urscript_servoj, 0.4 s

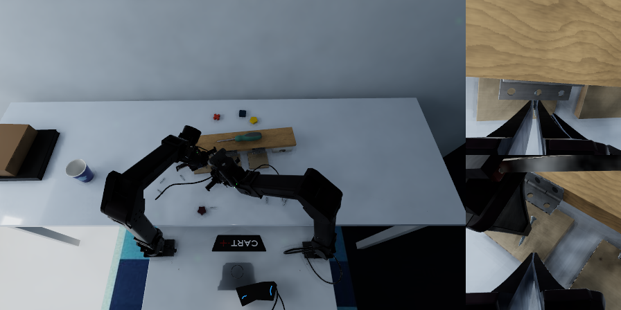R joints 55 107 60 11 8 6, 293 99 26, 55 58 -60, 72 -69 -1, 1. L joints -24 94 64 -42 13 -43, 309 134 34, 19 -31 -93, 28 -89 35, 4. Camera -145 6 933, 49 1 -87, 1 -100 -1
servoj([0.9628, 1.8700, 1.0394, 0.1898, 0.1403, 0.1131]) # right
rq_move(253) # right
servoj([-0.4238, 1.6348, 1.1104, -0.7346, 0.2300, -0.7456]) # left
rq_move(243) # left

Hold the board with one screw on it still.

servoj([0.9674, 1.8919, 1.0324, 0.2194, 0.1473, 0.1173]) # right
rq_move(249) # right
servoj([-0.4067, 1.6205, 1.0571, -0.6577, 0.2699, -0.7352]) # left
rq_move(251) # left
